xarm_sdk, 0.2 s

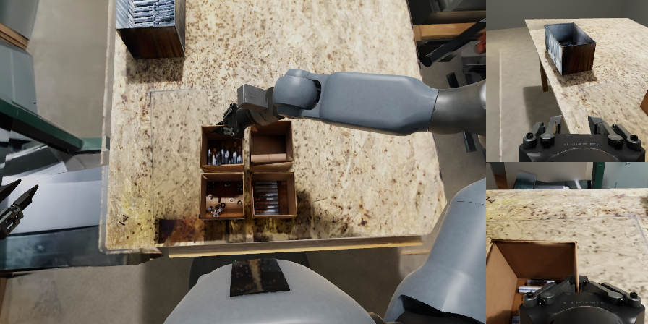R 444 67 74, 4 65 -76, 100 -6 0, 3. L 300 449 259, 76 -32 -57, -38 -92 2, 39. Camera 171 10 861, 22 -2 -98, -10 -100 0
right.set_servo_cartesian([444.2, 66.7, 73.9, -180.0, -40.8, 86.5])
right.set_gripper_position(25)
left.set_servo_cartesian([299.9, 449.2, 258.5, 178.3, -55.1, -20.9])
left.set_gripper_position(321)

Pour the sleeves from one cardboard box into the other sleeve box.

right.set_servo_cartesian([444.1, 66.4, 73.6, -180.0, -40.8, 86.5])
right.set_gripper_position(119)
left.set_servo_cartesian([299.7, 449.3, 258.3, 178.2, -55.1, -20.9])
left.set_gripper_position(330)
